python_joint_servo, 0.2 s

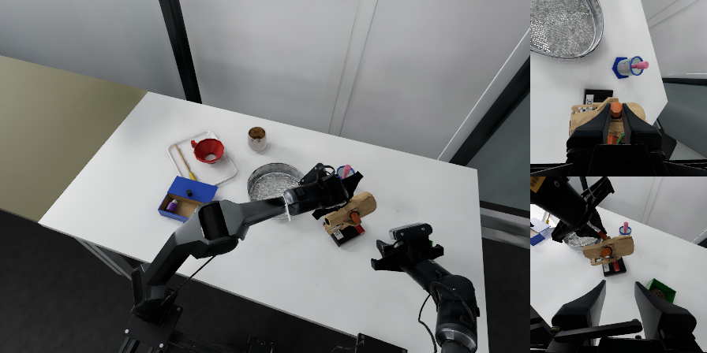R joints -12 62 -35 56 42 -79, 284 -237 205, 65 38 -65, 51 -86 1, 44. L joints -51 126 -118 21 59 -115, 395 -95 171, 51 -16 -84, 69 -51 51, 17. Camera -109 -50 928, 55 19 -82, 33 -95 -1
right.servo_j([-0.204, 1.087, -0.607, 0.974, 0.729, -1.385])
right.gripper.move(0.044)
left.servo_j([-0.889, 2.198, -2.064, 0.361, 1.038, -2.001])
left.gripper.move(0.017)

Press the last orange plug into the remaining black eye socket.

left.servo_j([-0.886, 2.197, -2.060, 0.344, 1.028, -1.997])
left.gripper.move(0.003)
